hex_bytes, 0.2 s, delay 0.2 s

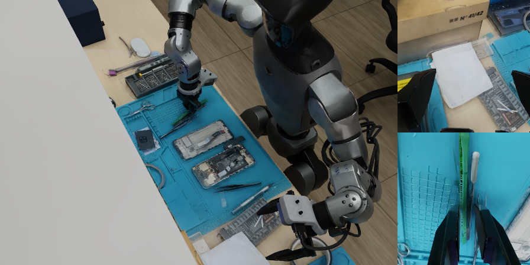R -24 838 694, 2 100 0, 68 -1 -73, 14. L 130 698 270, -80 59 -6, -10 -3 99, 82. Camera 857, 0 81 59, 100 0 0

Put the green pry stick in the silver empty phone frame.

7FB7ED815800800800D71800800800800800800000
